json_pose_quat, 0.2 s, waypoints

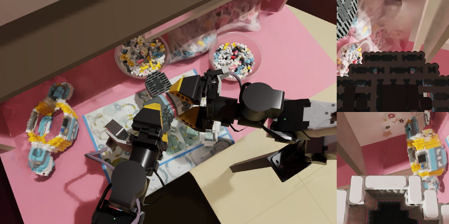R 270 -26 194, 68 71 -20, -27 -1 -96, 94. L 262 32 199, 68 -70 -20, 26 -1 96, 62. Camera 123 84 728, 25 -14 -96, -50 -87 0
{"right": {"position": [0.270, -0.026, 0.194], "rotation": [0.607, -0.688, 0.356, -0.178], "gripper": 0.094}, "left": {"position": [0.262, 0.032, 0.199], "rotation": [0.607, 0.687, 0.354, 0.184], "gripper": 0.062}}

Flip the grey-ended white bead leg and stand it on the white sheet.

{"right": {"position": [0.270, -0.025, 0.194], "rotation": [0.609, -0.687, 0.354, -0.178], "gripper": 0.090}, "left": {"gripper": 0.045}}
